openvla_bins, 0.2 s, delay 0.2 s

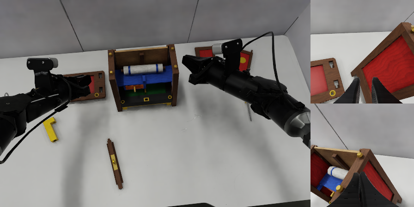R 85 -112 608, -71 -46 54, 70 -35 63, 0. L -194 -65 636, 43 -42 80, 90 9 -43, 13. Camera 760, 1 -37 -93

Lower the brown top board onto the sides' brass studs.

128 128 128 128 129 128 0 118 131 144 122 113 120 51
